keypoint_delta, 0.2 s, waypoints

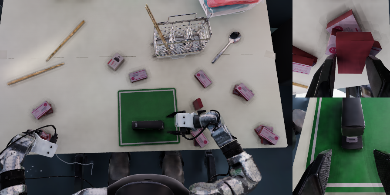R 98 827 70, -81 58 -3, -1 4 100, 53. L -401 817 15, -24 96 11, -40 0 -91, 36. Camera 863, 1 98 21, 100 -1 0

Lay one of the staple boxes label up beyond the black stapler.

R493466501496496541496492461 L499500501505500510495500489
